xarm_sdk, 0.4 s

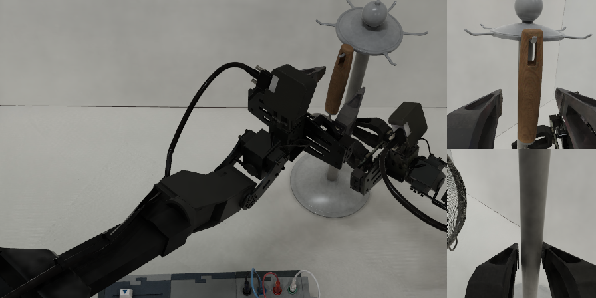R 550 -168 160, 66 73 -18, 74 -67 0, 23. L 496 -128 332, 77 -64 -2, -64 -77 0, 55. Camera 11 0 895, 56 3 -82, 2 -100 -2
right.set_servo_cartesian([549.6, -168.3, 160.5, -179.8, -79.8, 47.5])
right.set_gripper_position(288)
left.set_servo_cartesian([496.2, -128.4, 331.7, -179.0, -89.1, -40.8])
left.set_gripper_position(696)

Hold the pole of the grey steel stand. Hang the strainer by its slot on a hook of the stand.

right.set_servo_cartesian([527.3, -192.3, 165.1, -178.6, -79.8, 46.2])
right.set_gripper_position(850)
left.set_servo_cartesian([450.3, -90.0, 334.5, -179.5, -89.1, -40.3])
left.set_gripper_position(850)
